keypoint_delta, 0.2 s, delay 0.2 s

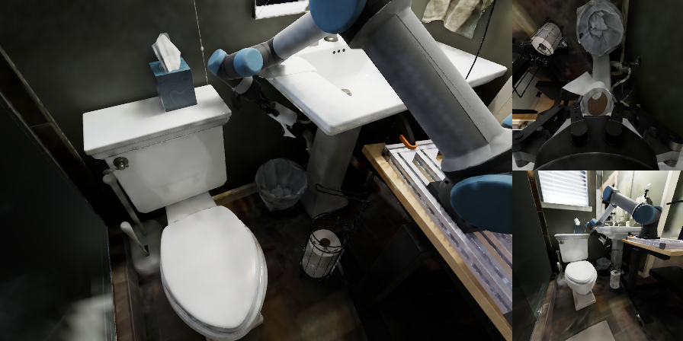R 68 553 867, 68 72 14, -21 1 98, 51. Camera 1275, 0 72 69, 100 0 0

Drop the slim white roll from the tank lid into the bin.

R499506506495496539513495462
